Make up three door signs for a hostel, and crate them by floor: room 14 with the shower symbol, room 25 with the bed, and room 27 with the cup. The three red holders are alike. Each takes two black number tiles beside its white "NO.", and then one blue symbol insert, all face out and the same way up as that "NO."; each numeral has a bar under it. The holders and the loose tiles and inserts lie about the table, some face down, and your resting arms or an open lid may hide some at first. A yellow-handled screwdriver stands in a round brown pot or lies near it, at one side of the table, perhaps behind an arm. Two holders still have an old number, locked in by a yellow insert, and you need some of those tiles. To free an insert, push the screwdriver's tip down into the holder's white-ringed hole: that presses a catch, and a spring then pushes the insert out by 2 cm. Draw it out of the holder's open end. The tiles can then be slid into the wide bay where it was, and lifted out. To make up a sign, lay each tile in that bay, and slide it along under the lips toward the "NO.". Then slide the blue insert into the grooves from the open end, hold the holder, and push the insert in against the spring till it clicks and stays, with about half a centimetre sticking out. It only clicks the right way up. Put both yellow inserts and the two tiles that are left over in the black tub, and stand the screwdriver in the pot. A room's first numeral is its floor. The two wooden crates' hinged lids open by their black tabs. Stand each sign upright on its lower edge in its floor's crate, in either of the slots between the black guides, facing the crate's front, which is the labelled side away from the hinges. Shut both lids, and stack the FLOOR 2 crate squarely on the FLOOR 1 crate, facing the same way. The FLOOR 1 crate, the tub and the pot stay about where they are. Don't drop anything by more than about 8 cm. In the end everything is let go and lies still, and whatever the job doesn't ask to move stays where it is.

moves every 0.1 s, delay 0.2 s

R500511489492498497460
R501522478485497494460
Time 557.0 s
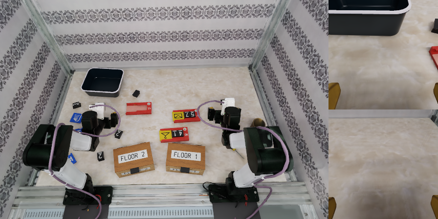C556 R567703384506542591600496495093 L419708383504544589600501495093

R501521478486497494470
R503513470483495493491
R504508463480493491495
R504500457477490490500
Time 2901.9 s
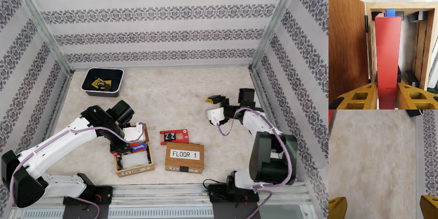C556 R545689374431554548486425564071 L457685326517598504521501402016

L499502498
L500501498
L500501498
L500501498
L500501498
L500501498
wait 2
L501503499500500502490
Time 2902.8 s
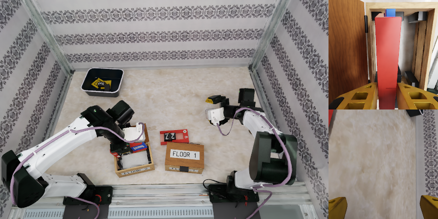C556 R545689374431554548486425564071 L457686326518598504521500402016

L502506499
L502509500500500504490
L503511500500499505490
L502509501500499505490
L502509503500499505490
L501509505501499505490
L501508505502499505490
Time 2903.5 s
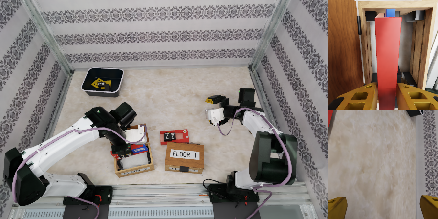C556 R545689374431554548486425564071 L458688324516599501520498402016

L501509504502499505490
L501509504502499505490
L501508504502499505490
L500507504502499504490
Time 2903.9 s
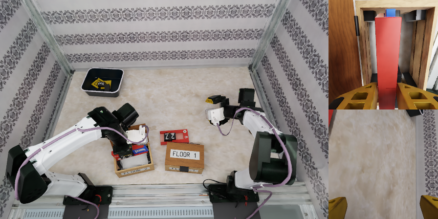C556 R545689374431554548486425564071 L459690324513599500520497402016

L500505503502499503490
L500504503502499503490
L500503503502499503490
L500503503501499503490
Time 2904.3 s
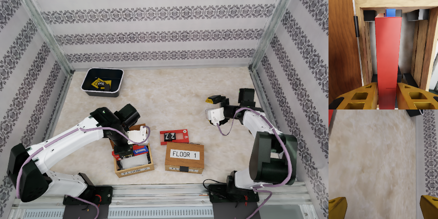C556 R545689374431554548486425564071 L459691325512599500520498402016

L499503503501499502490
L499502503
L499500502
hold
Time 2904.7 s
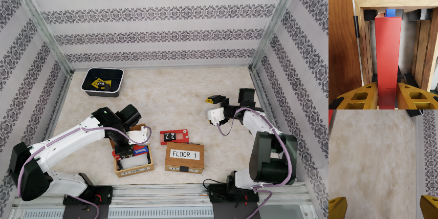C556 R545689374431554548486425564071 L459692325511599500520498402016

L501504502501499503490
L502508503501498506490
L506511504501499507490
L508512506500499507490
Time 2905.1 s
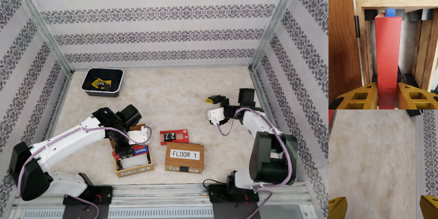C556 R545689374431554548486425564071 L459693325508600500521499402016

L508512505501499504490
L509512505
L509509505502500499490
L507508504
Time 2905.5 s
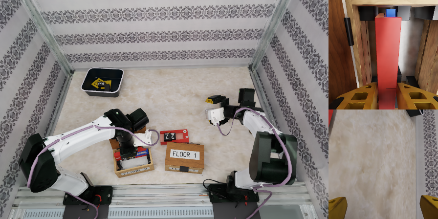C556 R545689374431554548486425564071 L460698325500600499522499402016

L505508503
L504508503
L503508502500500498490
L502507502
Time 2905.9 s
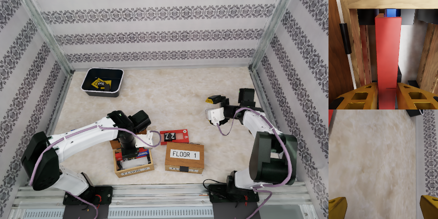C556 R545689374431554548486425564071 L460701325499600499522499402016

L502507502500500499490
L501506502
L502504502
L502502502
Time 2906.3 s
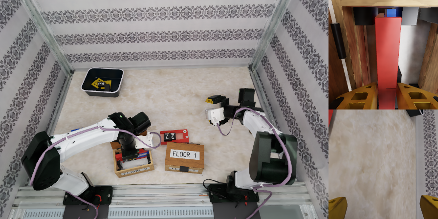C556 R545689374431554548486425564071 L460703325499600499522499402016

L502500502
L502500502
L502500502
L502500502
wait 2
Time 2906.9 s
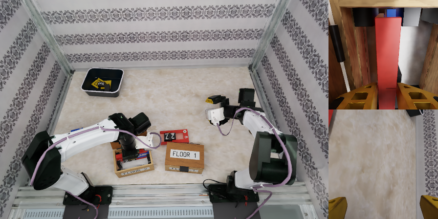C556 R545689374431554548486425564071 L460704325499600499522499402016

hold
hold
R498504493493500502512 L501500500500501500514
R496507487487500504512 L501500500500501500509
R493511481479500506507 L496489496498500502507
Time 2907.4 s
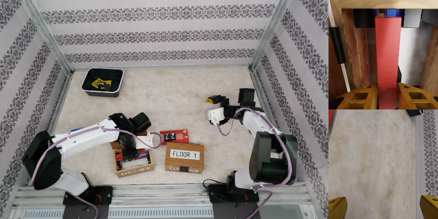C556 R545689374431554548486425564076 L460704325499600499522499402017

R490512477473499507500 L491478493496500504500
R489510479472499508500 L490464489499499501500
R489509482472499508500 L490454486502499498500
R489509483473499508500 L488451483503499496500
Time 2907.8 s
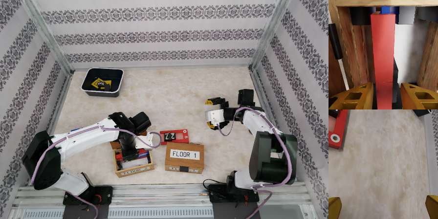C556 R544692370430558541489434575082 L460702325498600498522498402025

R489509483473499507500 L482453476504500495500
R489507483474499507500 L478459470504502496500
R489506483475499507500 L474465464504503497500
R489506482474500506500 L464472473504506497500
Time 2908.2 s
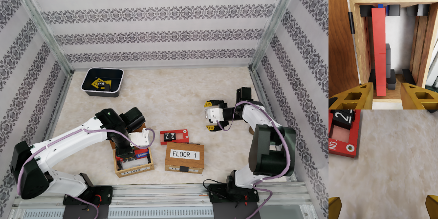C556 R543695367428563529491450586082 L458689322505600503521502402025

R489506482473500506500 L455480482504508498500
R489506482474500505500 L452487490503509499500
R490506483474500505500 L450494496503511501540
R491506484474501504500 L452498501503513501540
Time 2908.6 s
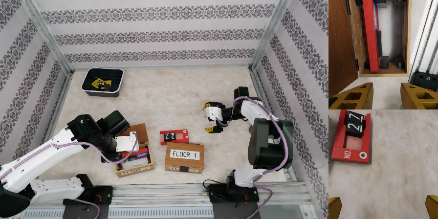C556 R542697364426565518493467594082 L450679316513599511517508402025

R491506485475501503500 L456499502503515499540
R490508488478501503500 L460500503502514499526
R489510491481502502500 L464500504502514499517
R489512494483502502500 L466501506502513499500
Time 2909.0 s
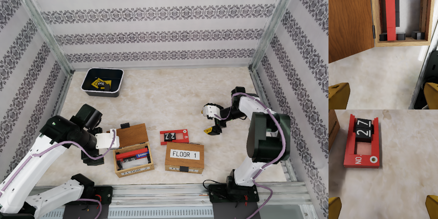C556 R540699361425566506495485599082 L431677321512598518517516403086

R491510495486502501500 L477501503502513498500
R485516493490501501500 L478502504501511498500
R478521491494500501500 L477502508501509498500
R472528487495499502500 L471502513502504498500
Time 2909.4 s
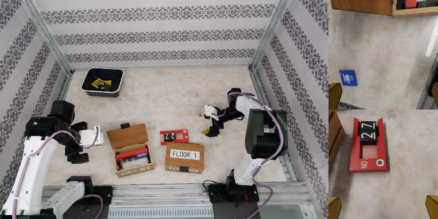C556 R537701360425566502497494600082 L419676324511597521514520403090

R477523489496499502500 L478501512502505498500
R482516494497500501500 L478499516504505498500
R485511496497500501500 L475498521505503499500
R485513491495498501500 L468497524505500500500
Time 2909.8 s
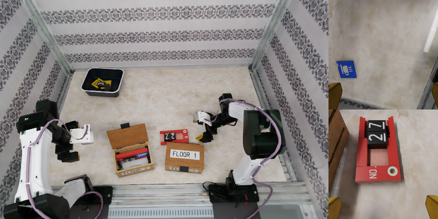C556 R531708356425566499496497600082 L408680327510598517516515402090

R488511490495498501500 L475495523506501500500
R492509492495499501500 L475497525505501500500
R495507494495499501500 L473499526505500500500
R496506494495499501500 L468502530504499499500
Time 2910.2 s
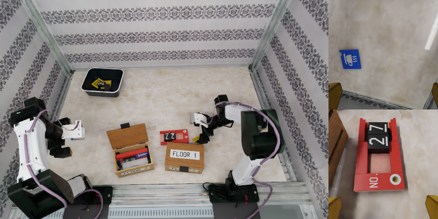C556 R527710355425566498495497600082 L399681331509598516520514403090

R496506494495499501500 L474501526504499499500
R496506494495499501500 L476503528504500499500
R497506494495499501500 L478506530503500498500
R497506494495499501500 L474510534502499498500
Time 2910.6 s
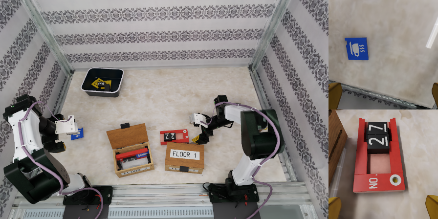C556 R527710355425566498495497600082 L388685338508599515523513404090

R498504495496499501500 L479509529
R498501496 L481510529502500497500
R499499497 L481511531501500497500
R499498497 L478515535500499496500
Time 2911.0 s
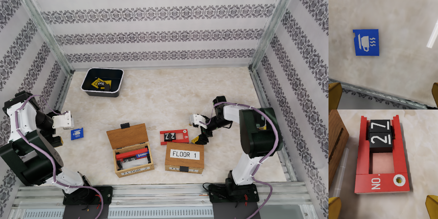C556 R527712354425566496494500600082 L381691346510599512525510404090

R499498497 L484512527501499496500
R499498497 L493515520500499495500
R499498498 L499516515500500494500
L501518514499500494500
